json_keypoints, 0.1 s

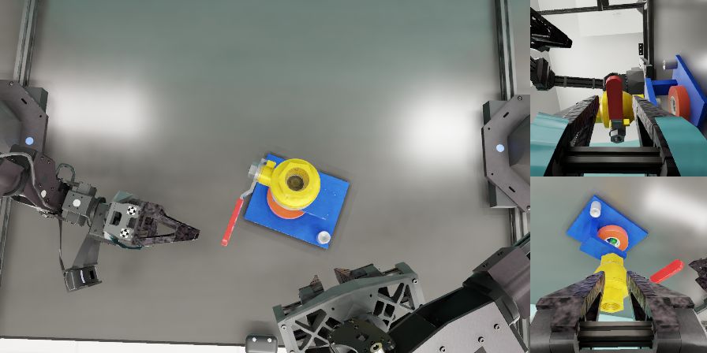R -216 -81 229, 30 11 -95, -34 94 0, 21. L -159 107 127, -25 -97 0, 7 -1 -100, 33. Camera -194 5 811, 18 -1 -98, 3 -100 1
{"right": {"points": [-252.3, -94.0, 342.4, -209.3, -100.7, 228.7, -223.3, -62.1, 228.6]}, "left": {"points": [-129.5, 223.2, 127.1, -157.3, 106.5, 100.1, -160.8, 107.2, 153.2]}}

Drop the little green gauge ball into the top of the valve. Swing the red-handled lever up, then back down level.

{"done": true}
